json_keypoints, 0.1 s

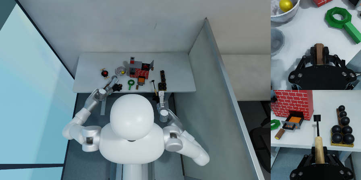R 420 -207 88, 92 11 -39, 12 -99 0, 18. L 538 124 17, 64 -53 -55, -64 -77 0, 20. Camera -129 -11 1228, 46 -1 -89, 0 -100 1
{"right": {"points": [310.1, -220.1, 133.9, 417.8, -188.0, 87.6, 422.4, -225.6, 87.7]}, "left": {"points": [460.9, 188.2, 83.4, 525.4, 108.8, 17.4, 551.2, 140.0, 17.4]}}

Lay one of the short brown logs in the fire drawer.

{"right": {"points": [311.1, -222.2, 134.8, 420.1, -199.3, 88.8, 422.4, -219.2, 88.9]}, "left": {"points": [461.1, 189.3, 83.7, 529.8, 115.1, 17.8, 547.1, 135.9, 17.8]}}
